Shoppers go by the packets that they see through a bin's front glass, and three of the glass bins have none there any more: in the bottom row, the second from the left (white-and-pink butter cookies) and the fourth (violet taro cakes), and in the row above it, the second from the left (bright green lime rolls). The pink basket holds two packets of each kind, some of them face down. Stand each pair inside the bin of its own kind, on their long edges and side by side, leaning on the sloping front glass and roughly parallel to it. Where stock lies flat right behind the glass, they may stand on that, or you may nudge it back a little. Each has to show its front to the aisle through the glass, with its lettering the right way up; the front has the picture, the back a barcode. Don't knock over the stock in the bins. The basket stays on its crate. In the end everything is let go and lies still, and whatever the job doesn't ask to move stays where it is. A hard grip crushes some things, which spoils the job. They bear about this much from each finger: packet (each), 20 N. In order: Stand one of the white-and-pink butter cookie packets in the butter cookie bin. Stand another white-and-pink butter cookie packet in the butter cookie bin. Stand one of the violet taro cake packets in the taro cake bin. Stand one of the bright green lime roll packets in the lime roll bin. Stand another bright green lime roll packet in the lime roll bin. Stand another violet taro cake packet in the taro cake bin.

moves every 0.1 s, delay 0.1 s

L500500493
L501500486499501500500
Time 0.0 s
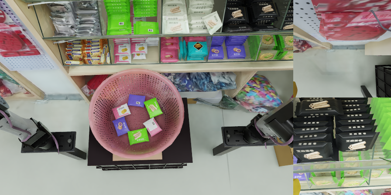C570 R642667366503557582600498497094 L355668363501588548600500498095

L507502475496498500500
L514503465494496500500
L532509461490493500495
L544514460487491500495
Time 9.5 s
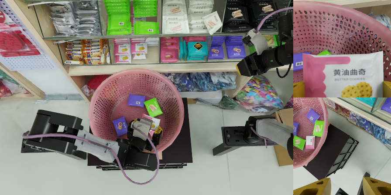C570 R571684340453587515576531557031 L500734307544541580590488457072

R430521472481475500500 L495473502511498496500
R429522473482478499500 L493478504508497497500
R427522475482481500500 L493480503507497498500
R425521477482485500500 L493481503506498498500
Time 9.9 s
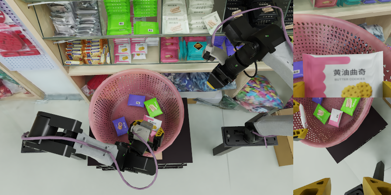C570 R548693330457588481556543571031 L501731306546534582589488456072

R423519480482488502500 L494482503506498498500
R422519482483492503500 L494484503505498498500
R422521482483494503500 L497487502503499498500
R430521482485496503500 L498493500
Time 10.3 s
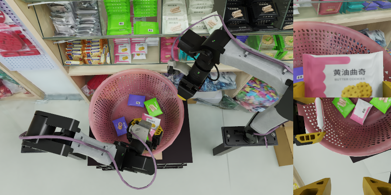C570 R522706322466583456545555570031 L499726307544529585590489457072

R436520482486496502500 L499498499
R453513485490498502500 L500501498
R465506488493498502500 L500502498
R481499492495499502500 L500502499
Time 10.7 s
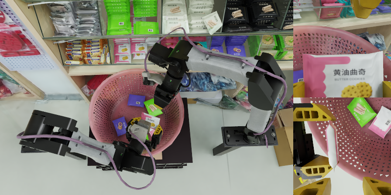C570 R507714317470579447542561567031 L499726307544528585590489457072

R488494496496500502500
R493494497496501501500
R495495497496500501500
R496495497497500501500
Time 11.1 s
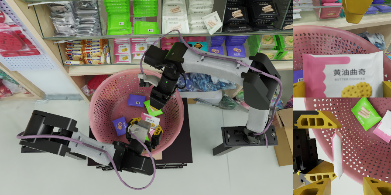C570 R505714317469578446541562567031 L499726307544528585590489457072

R496495497497500501500
R497496497
R499497497
R501499497
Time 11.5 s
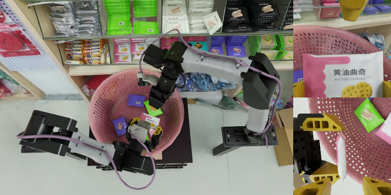C570 R503713316467577445540564566031 L499726307544528585590489457072

R502500497
R501500498
hold
hold
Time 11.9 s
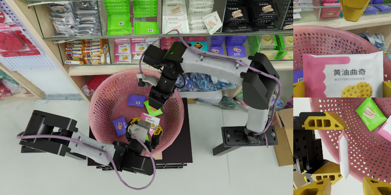C570 R504713316468577444541564565031 L499726307544528585590489457072

hold
hold
R495504500501501501500
R491507498501502502500
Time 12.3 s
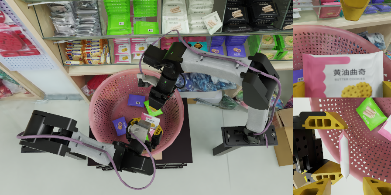C570 R504713315468577444541564565031 L499726307545528585589489457072

R488515492
R487524486
R491528482
R492528483500500500500
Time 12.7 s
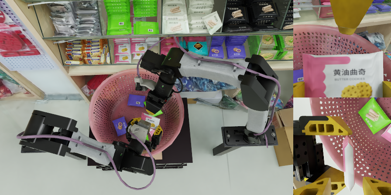C570 R501716312468576444541564565031 L499726307545529585589489457072

R494521489500500500500
R496517494
R499511498501501500495
R501508499501501500495
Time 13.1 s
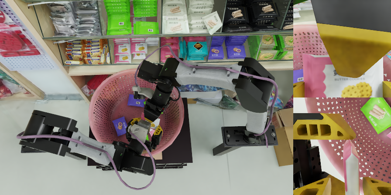C570 R500722307469576443541565564030 L499726307545529585589489457072

R500506500501500500494
R501506500501500500494
R502506500501500500494
R502505500501500500494
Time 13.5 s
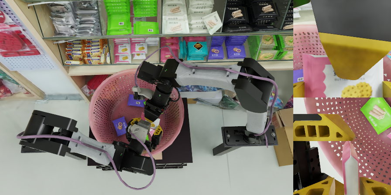C570 R500723307469576443542564564021 L499726307545529585589489457072

R501504500501500500494
R501502501501500500494
R500501501501500500494
R500500500500500501495
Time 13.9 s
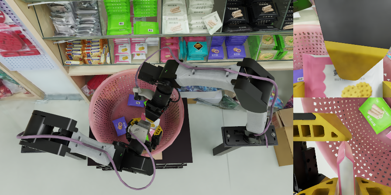C570 R500724307469577444542564564015 L499726307545529585589489456072

hold
hold
hold
R500499500500500500507
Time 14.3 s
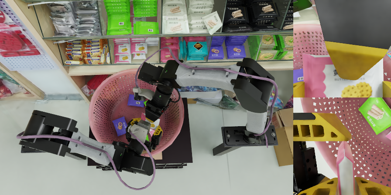C570 R500724307469577444542564564014 L499726307545529585589489456072

hold
L501499500500499500514
L501499500500499500514
L501499500500499500509
hold
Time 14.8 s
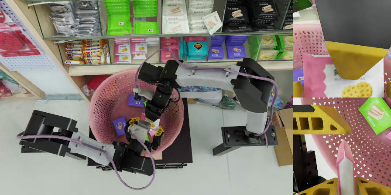C570 R500724307469577444542564564014 L499726307545529585589489457085

hold
hold
R504496505502499499500 L493501497501499502500
R508494509503498497500 L486502495501497503500
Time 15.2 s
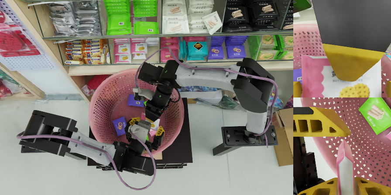C570 R500724307469577444542564564014 L499726307544529585590489457085

R504490525512494498500 L483503487499500508500
R498487540522491499500 L482503479497502512500
R486489559535487499500 L486510484491507521500
R480497568545483497500 L490516490483509529500
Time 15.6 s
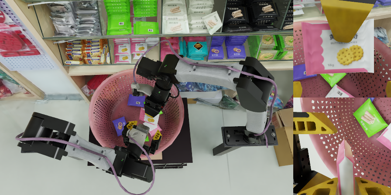C570 R497718316470584455536554576014 L496727301543534583589496455085

R476502573551480493500 L492523504475514536500
R476503575554479490500 L494526515469517540500
R474500575556479486500 L494528516465524539500
R473496576558480484500 L496529508462530536500
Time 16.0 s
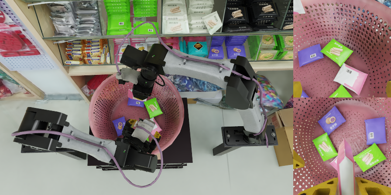C570 R485716336476597496520509598014 L494733307533566567584512447085

R474495573553483484500 L498527497461537527500
R477494570548486484500 L501524490461540520500
R484497564536491486500 L506523490466535510500
R489500559527495489500 L511522491471530502500
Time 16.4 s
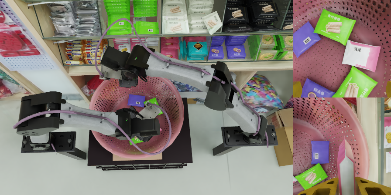C570 R474715355482591536503464593014 L492742312525592531564508424085

R497501547517498492500 L513530489479521499500
R504501539511500495500 L512539488485515499500
R508501528507502496500 L508538486491510500500
R506500519506501497500 L504531486493507500500
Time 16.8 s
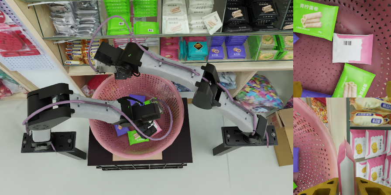C570 R472715364484588545499454589014 L494750312526596514554497416085

R502500512505501498500 L503518490495505499500
R501501509504501498500 L502511492496504499500
R500501508504501498500 L500508493497503499500
R500501508504501498500 L499507493497503500500
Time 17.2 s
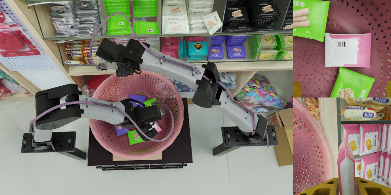C570 R473714367485587547500452588014 L495754311527596511552495415085

R501503507503501498500 L498508493497503500500
R502503504 L497508494497503500500
R502501503 L497507495497503500500
L497505496
